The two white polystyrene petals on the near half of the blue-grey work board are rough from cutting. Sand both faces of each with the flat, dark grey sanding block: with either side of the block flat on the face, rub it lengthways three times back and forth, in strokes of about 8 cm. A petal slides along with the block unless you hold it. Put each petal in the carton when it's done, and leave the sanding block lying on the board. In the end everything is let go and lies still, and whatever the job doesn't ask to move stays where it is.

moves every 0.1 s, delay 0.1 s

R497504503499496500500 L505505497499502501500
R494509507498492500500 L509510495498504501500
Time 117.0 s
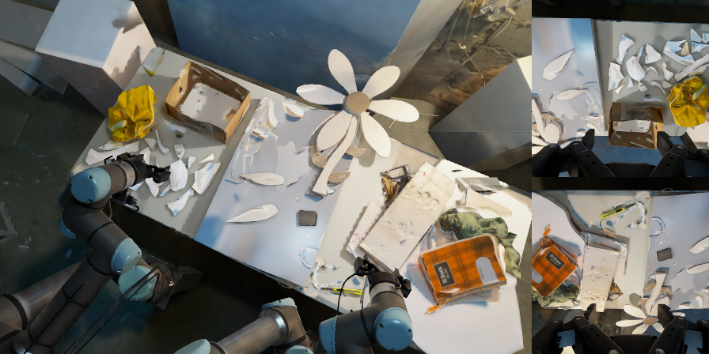C576 R587757249523587544410502543088 L419760325520587545409499542087

R487521516495482501495 L522525487495510503477
R480533524493473502495 L533538480492516505477
R472547533490461502490 L546555473489522507460
R465558540487453502490 L556567467487527509460
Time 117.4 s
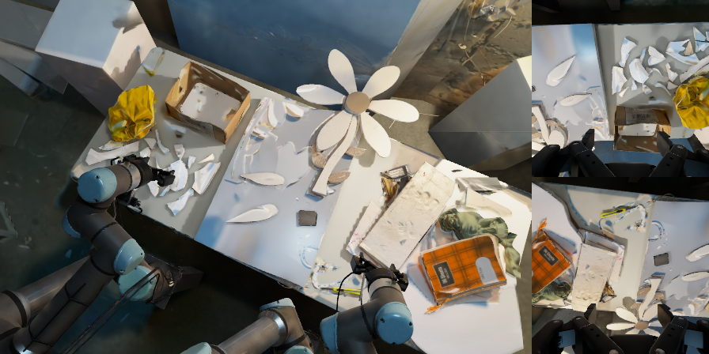C576 R584761252517589543405503531085 L424765323521589541413498548080

R461568544486447501493 L561577464487529510470
R459574546485444500493 L563583462487530511480
R458580547485443498500 L562588462488530511493
R458584547485443497500 L560591462488530512500
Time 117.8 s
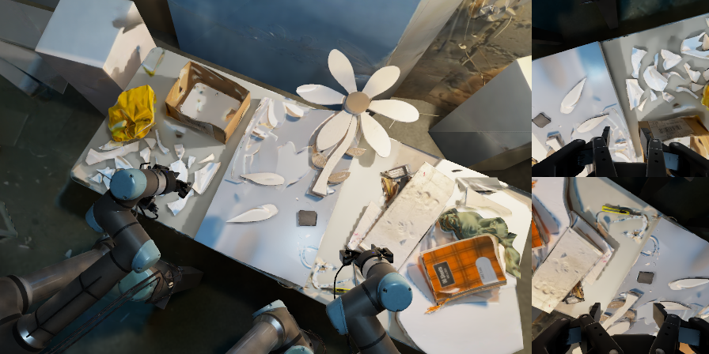C576 R576776262499593536401503489077 L438782315521594526426498568045

R459588546486444495500 L558594463489529512500
R460590545486444494500 L556596464490528512500
R461592544488446492500 L553598466491527512500
R462594543489447491500 L551599467492526512500
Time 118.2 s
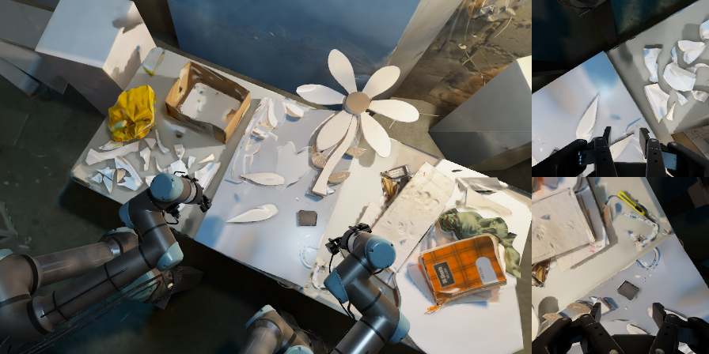C576 R566797274489597521417502445076 L453804306516598512445499584044

R464595541490450491500 L548601469493524512500
R465596540491452490500 L546602470493523512500
R468598537492454491500 L540597474494520511500
R469599535493457491500 L535592476494518510500
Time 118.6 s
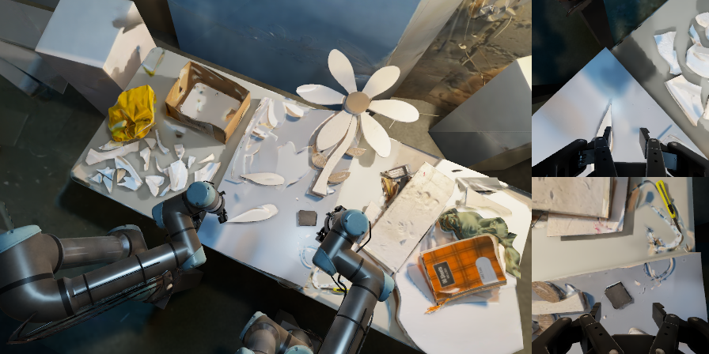C576 R557820284490599508447501415076 L465828299508600503463500593044

R473594531494462492500 L526574481495514508500
R476588527494466492500 L520559486496511506500
R481571521495473494500 L512539491497507504500
R486556516496480495500 L507524494498504502500
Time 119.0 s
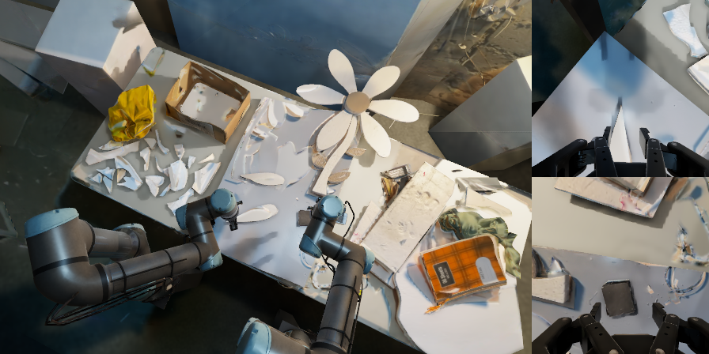C576 R551842292496600500478499403076 L472847295501600498475502597044

R491537510498487497500 L503513497
R494522506499492498500 L501506498
R497512503500496499500 L500503499
R498506501 L500502499
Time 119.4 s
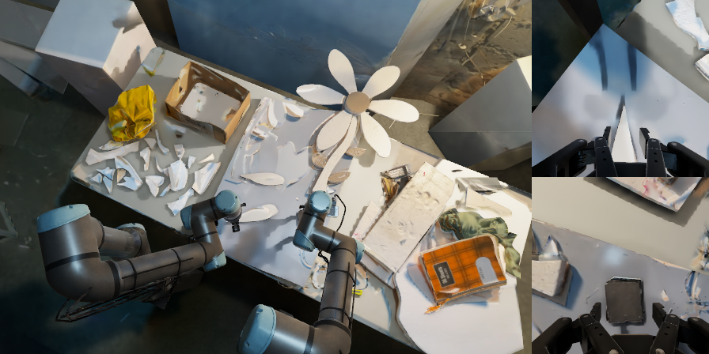C576 R548853295500600497491497400076 L474851294500600497478503597044

R499503500
hold
hold
hold
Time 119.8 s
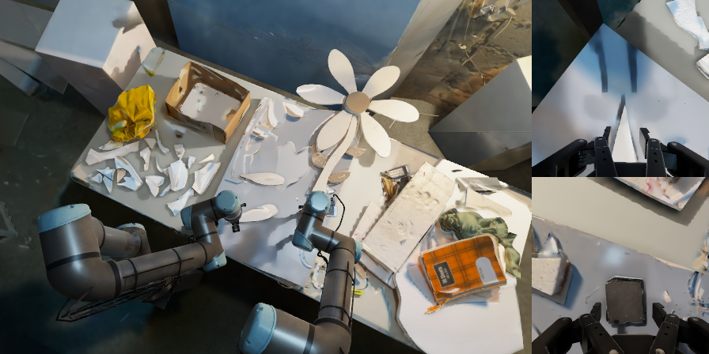C576 R548854295500600498492498400076 L474852293500600497478503598044

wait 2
R500501500 L500500500
R501502500 L500501499
R501503500 L500502499
R501503500 L500503499
R501503500 L500504499
R501504500 L500504499
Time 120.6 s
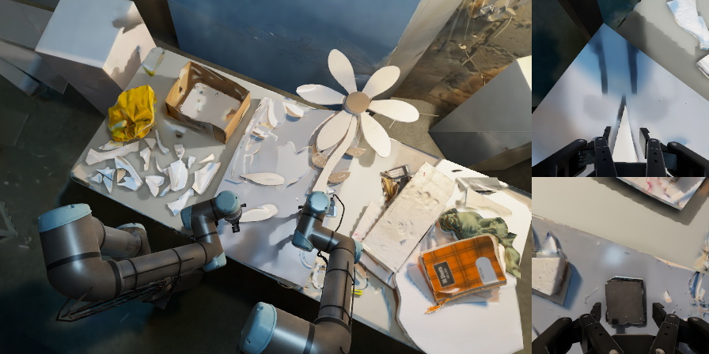C576 R548854295500600498492498400076 L474852293500600497478503598044

R501504500 L500504499
R502504500500499500500 L500504499
R502504500 L500504499
R502504500 L500504498
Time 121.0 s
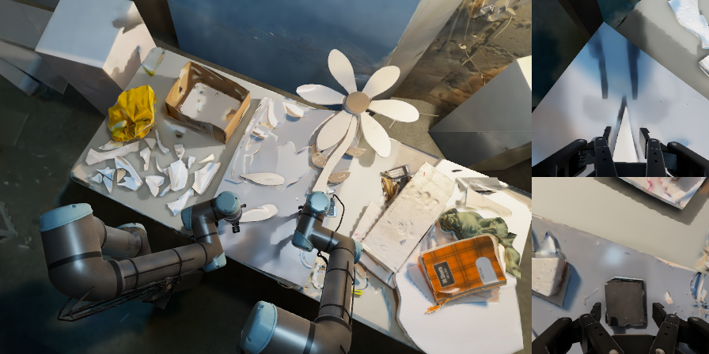C576 R548855295500600498492498400076 L474853293500600497478503598044

R502504500 L500504498
R502504500 L500504498
R501504500 L500504499500499500500
R501503500 L500504499
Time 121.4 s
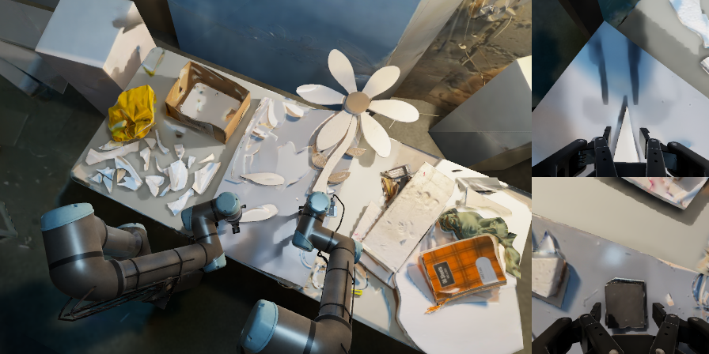C576 R548856295500600498493498400076 L474854292500600497478503598044

R501503500 L500504499
R501503500 L500504500
R501503500 L500504500
R501504500 L500504500
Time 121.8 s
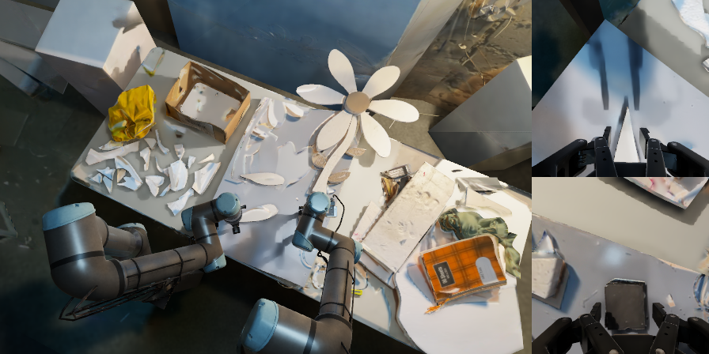C576 R548857295500600498493498400076 L474855292500600497477503597044

R501504500 L500504500
R501504500 L500504500
R500504500 L500504500
R500504500 L500504500
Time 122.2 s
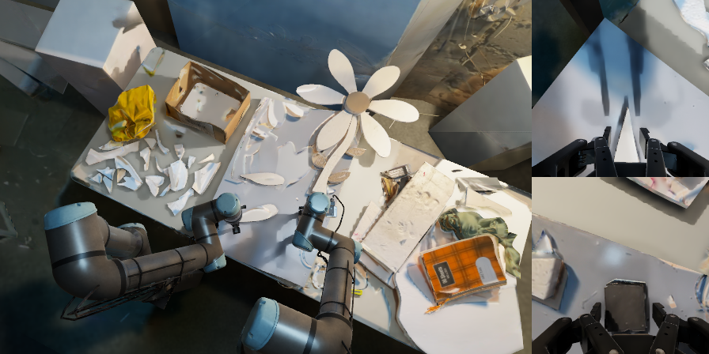C576 R549858295500600498493498400076 L474856292500600497477503597044

R500504500 L500504500
R500504500 L500504500
R500503500 L500504500
R500503500 L500503500
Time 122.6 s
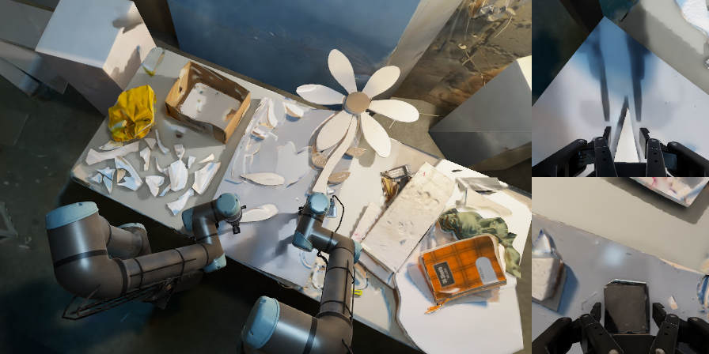C576 R549859295500600498493498400076 L474857292500600497477503597044

R500502500 L500503500
R501502500 L500502500
R501502500 L500502500
L500502500
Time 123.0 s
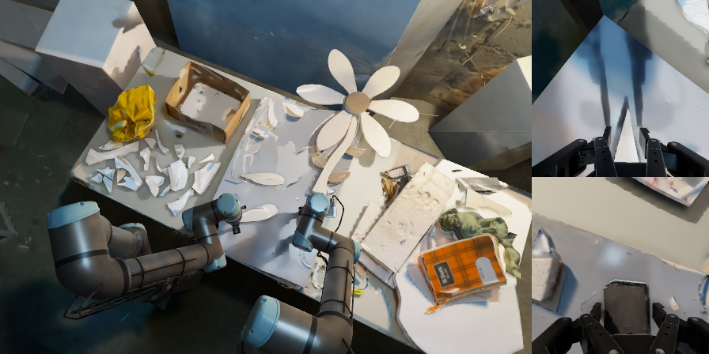C576 R549860295500600498493498400076 L474857292500600497477503597044

R500502500 L500502500
L500502500
R500502500
L500502500
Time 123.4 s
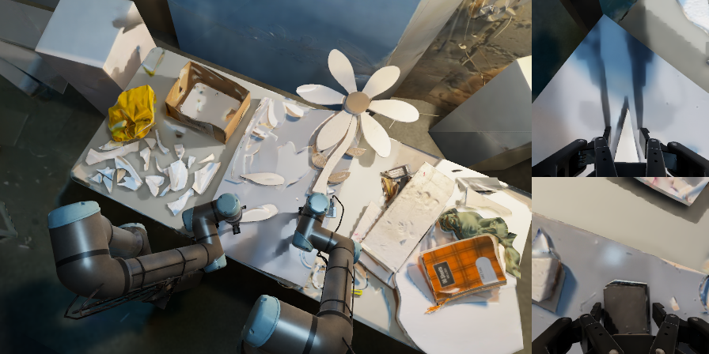C576 R549860295500600498493498400076 L474858292500600497477503597044

hold
R500501500
R500501500 L500501500
R500502500
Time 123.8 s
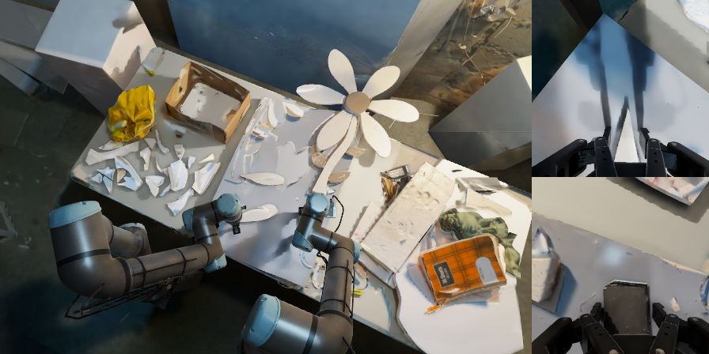C576 R549861295500600498493498400076 L474858292500600497477503597044

L500501500
hold
L500501500
R500501500 L500502500
hold
R500501500
R500502500
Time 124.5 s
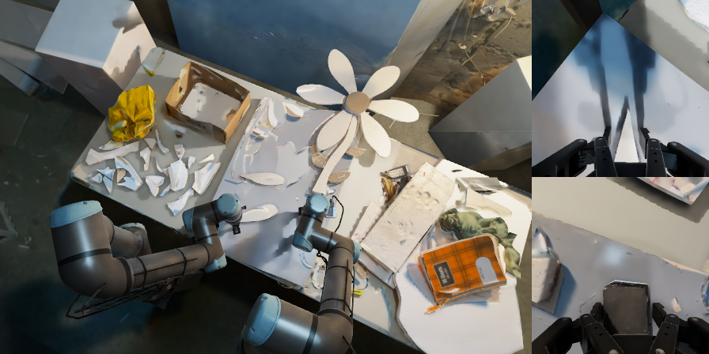C576 R549861295500600498493498400076 L474859292500600497477503597044

L500501500
hold
L500502500
R500501500
R500501500
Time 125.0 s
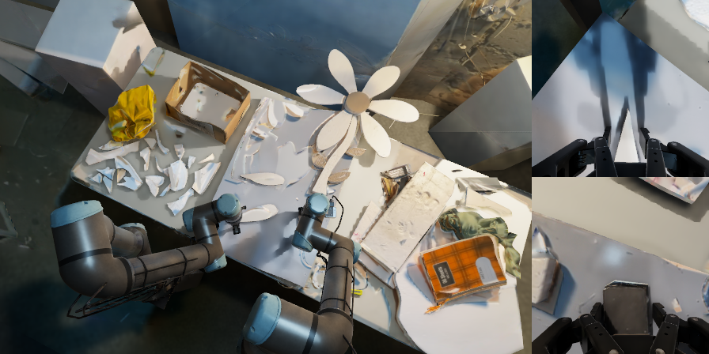C576 R549861295500600498493498400076 L474859292500600497477503597044

R500502500
L500501500
hold
L500502500
L500500500
hold
R500499500 L499499500
R500498499 L499498500
R499497499
R499496499
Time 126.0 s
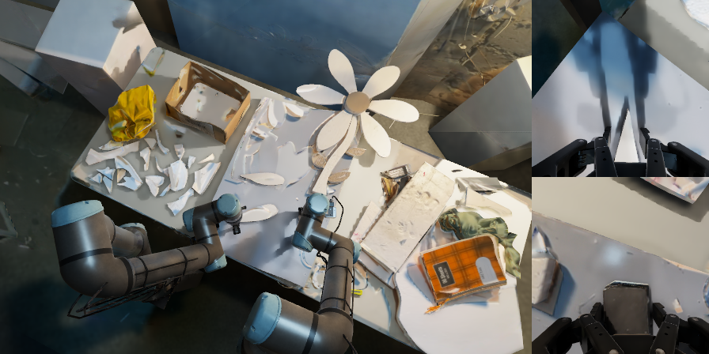C576 R549862295500600498493498400076 L474860292500600497477503597044

R499496499
R500497500
R500497500 L501499501
R500498500
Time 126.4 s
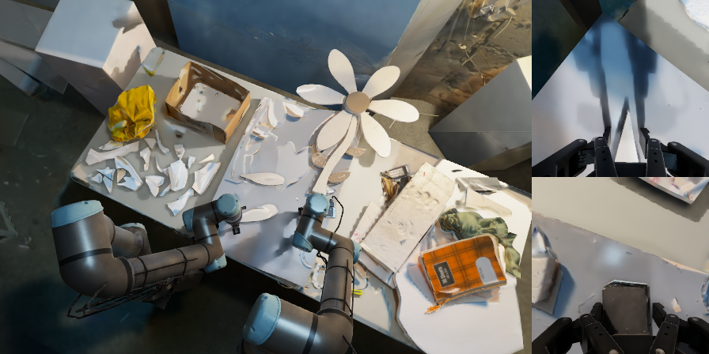C576 R548861294500600497493497400076 L473859292500600497477503597044

L501500501
L501501500
hold
L501502500
L500503500
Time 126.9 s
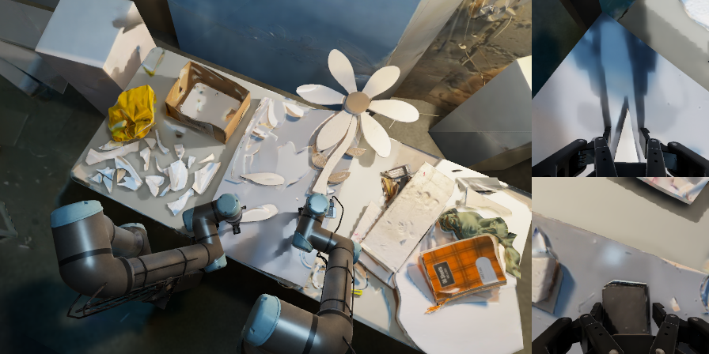C576 R548861294500600497493497400076 L474859292500600497477503597044

L500503500
L499503500
L499502499
L499502499
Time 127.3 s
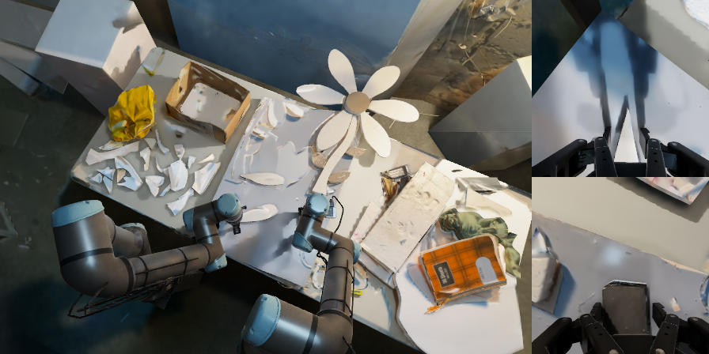C576 R548861294500600498493498400076 L474860292500600497477503597044

L500500500
hold
L500499500
hold
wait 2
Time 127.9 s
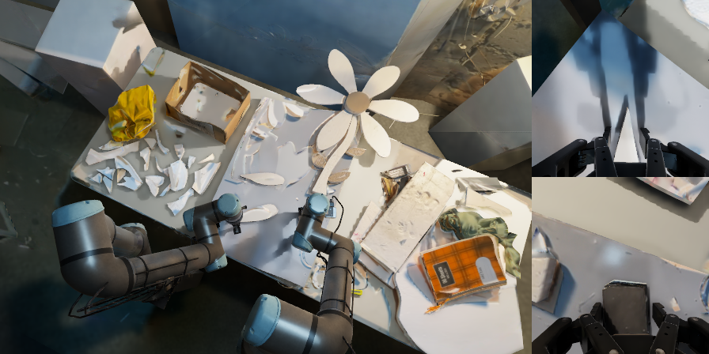C576 R548861295500600498493498400076 L474859293500600497477503597044

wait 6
R500500501 L499499500500502499500
R501499502 L498498499501503499500
R501499502 L498498499501503499492
R500499501 L498499499500502500492
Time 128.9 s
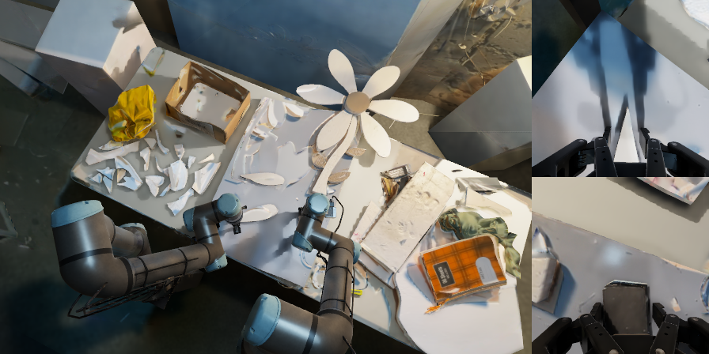C576 R549861295500600498493498400076 L474859292500600497478503598044

R500500500499499500492 L499500499500501500484
R500500500499499500492 L499500499500500500484
R500500500500499500489 L499500499500499501485
R500500500500499500489 L499500500500499500486
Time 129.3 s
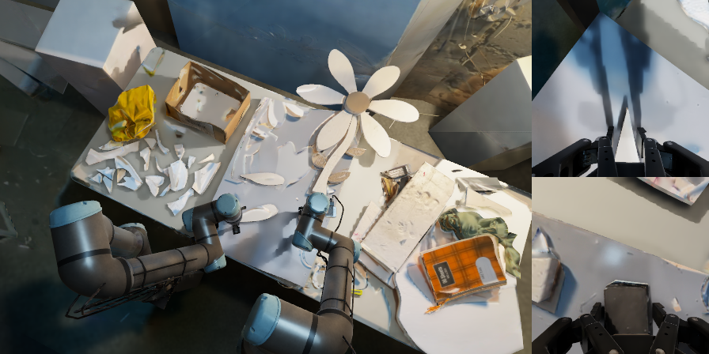C576 R549861295500600497493497400072 L474859292501600497480503598032

R500500500500499500493 L499500500500498501487
R500500500500499500493 L500500500500498500487
R500500500500499500460 L500500500500499500477
R500500500500499500460 L500500500500499500477
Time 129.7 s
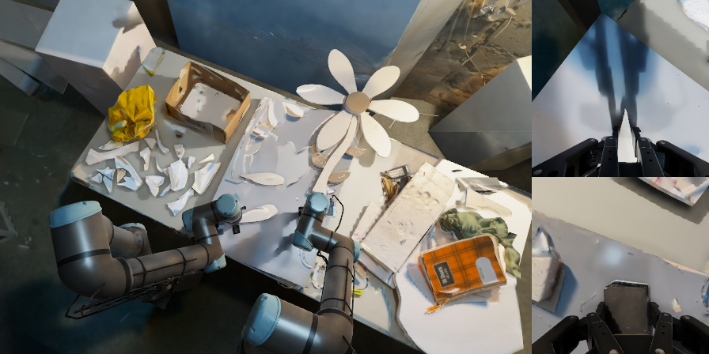C576 R549861295500600497494497400064 L474859292500600497478503598020

R500500500500500500460 L500500500500500500481
R500500500500500500460 L500500500500500500481
R500500500500500500460 L500500500500500500481
hold
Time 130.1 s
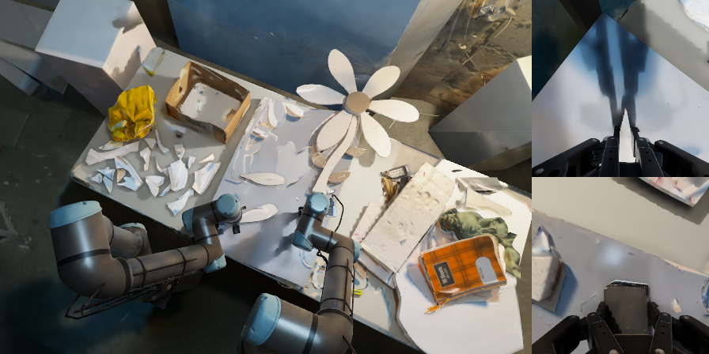C576 R549861295500600497495497400063 L474859292500600497478503597019

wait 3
R499493500 L500494501
R499486500 L501488501
R495466501 L502475504501501499490
R491448503500499501490 L503464506501502497490
R483428505500497501490 L505456511502504495490
R475413507500496502490 L506451515503506493490
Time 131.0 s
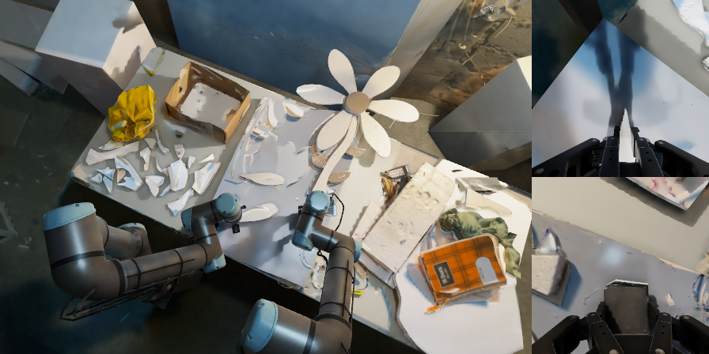C576 R548854295500600497495497400063 L474854293501600498478502598019

R464408509500495502490 L507452518504507491490
R454407511500495502490 L507453520504508490490
R440417515500495502490 L508457521504508488490
R428426518499495502490 L508459522503509486490
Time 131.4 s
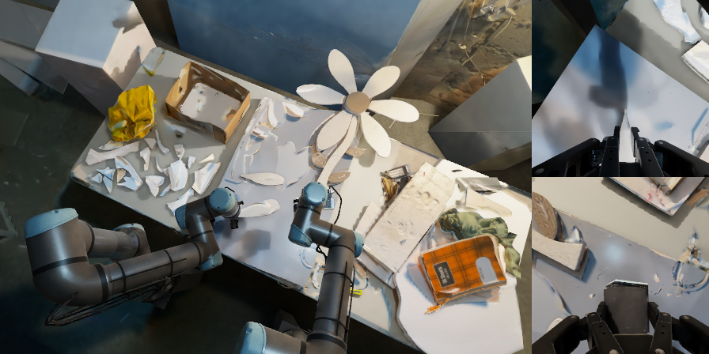C576 R540834298498600496499496400063 L475843297508600500484501599019

R416439520499495502490 L508464520502508485490
R408449522499495502490 L508468519502508485490
R406465520500496502490 L507475516502506487490
R407478518500497502490 L506480513501505490490
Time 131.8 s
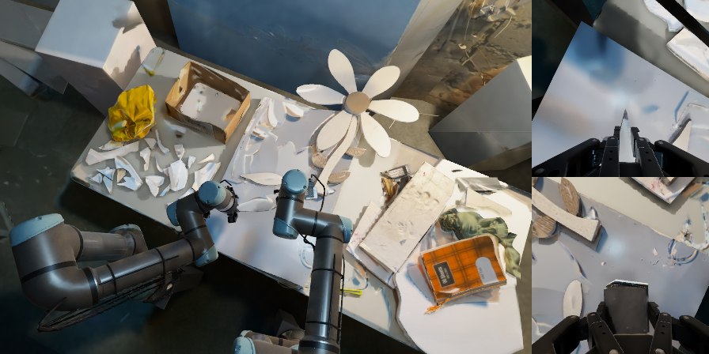C576 R521818302497600496503496400063 L477834301519598501491500600019

R417495512 L504487509501503493490
R427507508 L503492505500502496490
R444513504 L502495503
R458514502 L502497502
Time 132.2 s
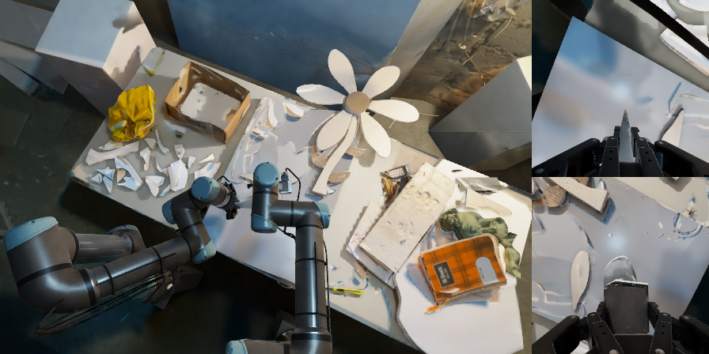C576 R501815306496600496505496400063 L478831304525597501494500600019

R473511501 L501497501
R484507500 L501498501
R491504500
R496503500
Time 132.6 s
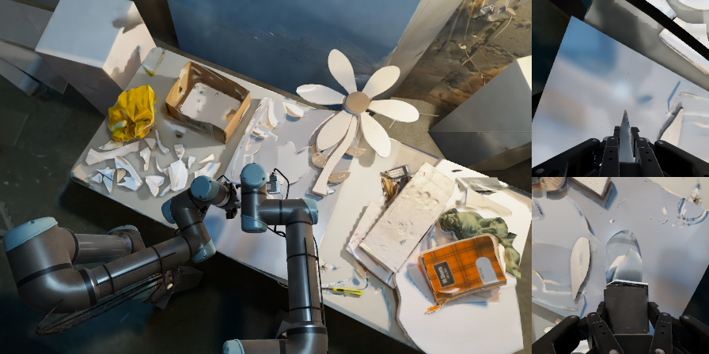C576 R493818306496600496506496400063 L478830304526597501494500600019

R498502500
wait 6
R502510500500498500490
R504521501
R504526501500497500490
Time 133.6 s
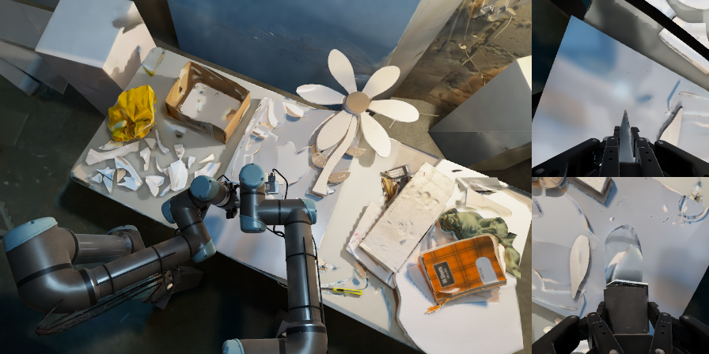C576 R492819306496600496506496400063 L478830304526597501494500600019

R505527502499497500490
R504522502
R503517501
R518512502500498501490
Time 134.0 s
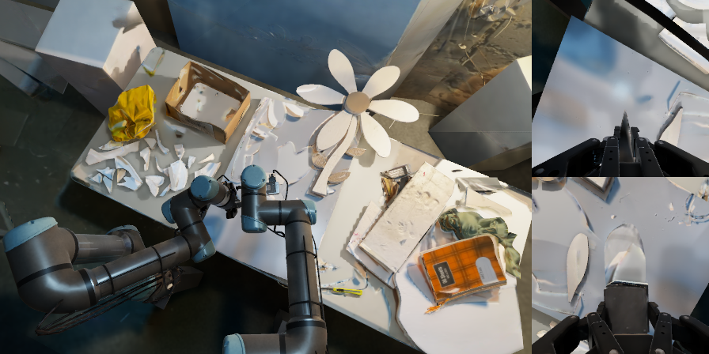C576 R493825306496600495508496400063 L478830304526597501494500600018

R532508503
R554507505
R571507506500499502490
R570507506500500503490
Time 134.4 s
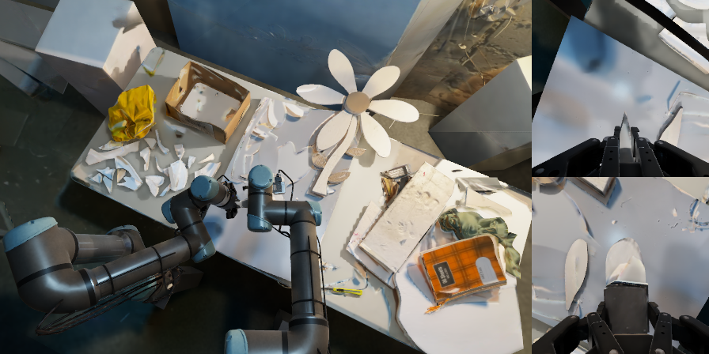C576 R500828307495600495509495401063 L478830304526597501494500600018

R564507505500500503490
R535505503500500504490
R508504500500500504490
R473501497500500506490
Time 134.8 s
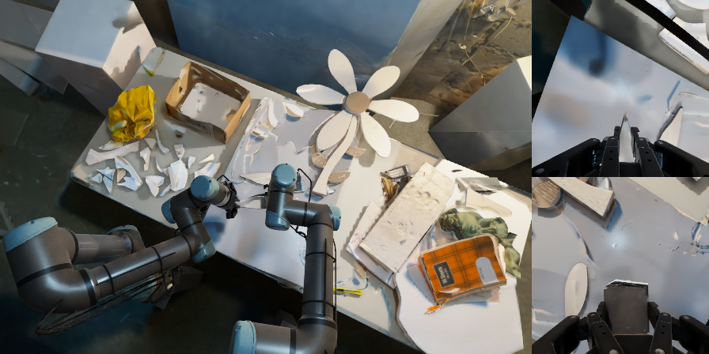C576 R514830308492600495510496401063 L478830304526597501494500600018

R446500495500500508490
R430498494500500509490
R423497493500500509490
R440497494500500507490
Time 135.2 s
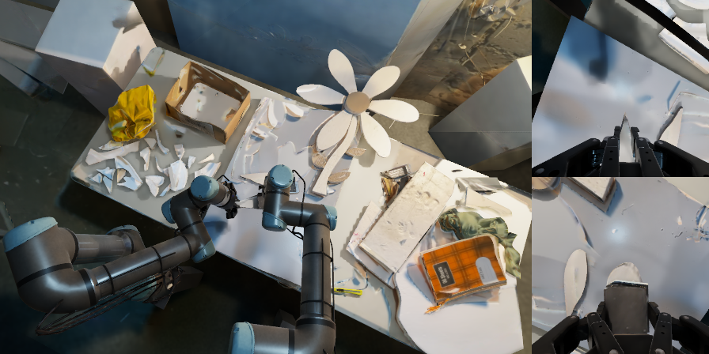C576 R504830308486599495510496401063 L478830304526597501494500600018

R459498496499500506490
R496502499499500504490
R526506502500500504490
R554511505500500503490
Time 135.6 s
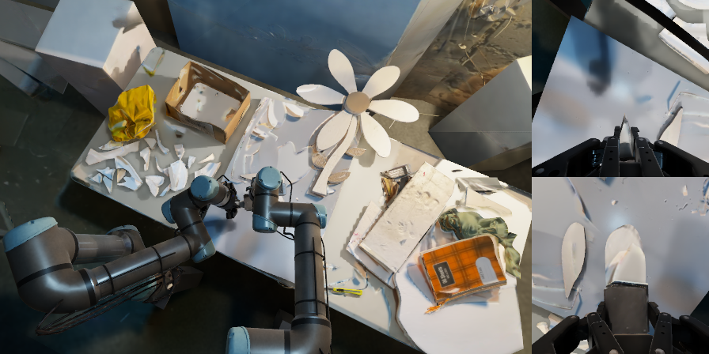C576 R494830306481598494510496401063 L478830304526597501494500600018

R572517506500500503490
R571518506500500503490
R564518505500500503490
R535512503500500504490
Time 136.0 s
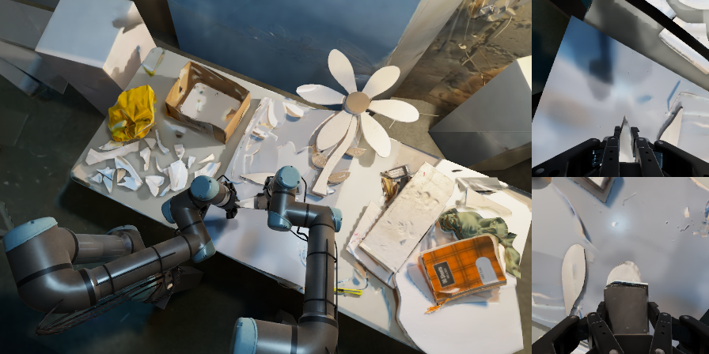C576 R508833308479598494510496401063 L478830304526597501494500600018

R508506500500500504490
R473498497500500506490
R446491495499500508490
R431487494499500509490
